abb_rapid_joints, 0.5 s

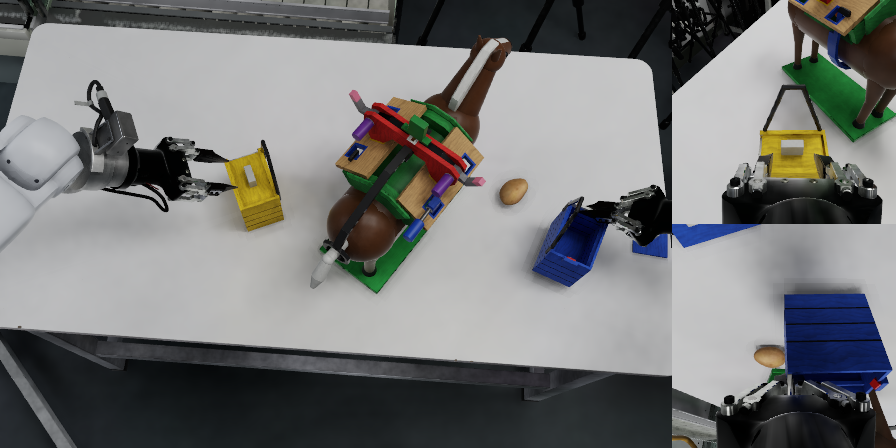R joints 42 36 -119 44 -89 -20 73, 589 -418 101, 31 69 -65, -91 41 0, 4. L joints -53 -45 107 -79 -83 8 42, 612 146 142, 27 -66 -70, -93 -38 -1, 46. Camera 184 -41 1081, 35 1 -94, 4 -100 0
T_ROB_R: MoveAbsJ [42.0,35.5,-118.6,44.2,-89.4,-19.7,73.3], vmax, fine, tool0;
T_ROB_R: g_MoveTo 4.1;
T_ROB_L: MoveAbsJ [-53.1,-45.2,106.6,-78.5,-83.3,7.8,41.9], vmax, fine, tool0;
T_ROB_L: g_MoveTo 46.2;

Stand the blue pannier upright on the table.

T_ROB_R: MoveAbsJ [40.3,35.8,-118.3,43.5,-88.9,-20.7,72.9], vmax, fine, tool0;
T_ROB_R: g_MoveTo 0.0;
T_ROB_L: g_MoveTo 47.1;
